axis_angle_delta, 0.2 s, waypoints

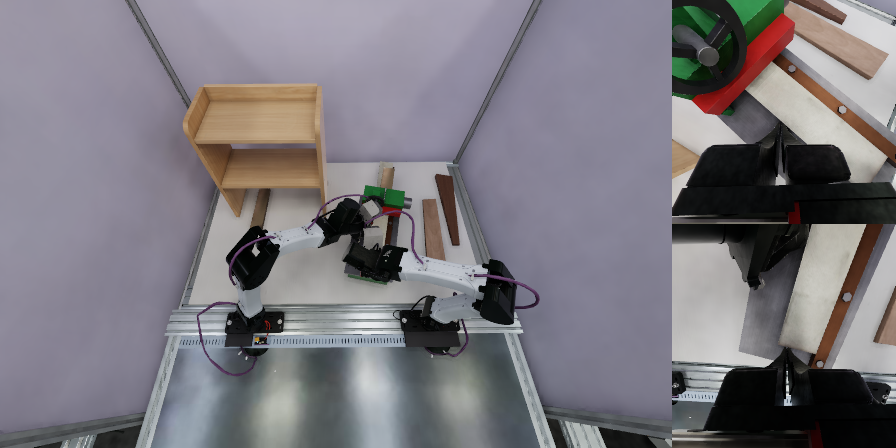R 162 -94 122, 59 3 -80, 7 -100 1, 0. L 310 -102 114, 40 -74 -54, -88 -47 1, 0. Camera -180 11 964, 52 1 -85, -1 -100 -1

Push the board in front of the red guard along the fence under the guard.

right position: 5.3 -1.4 0.6; rotation: -0.21 -0.79 -0.58 13.9
left position: 0.9 -0.5 0.6; rotation: -0.60 0.29 -0.75 9.5
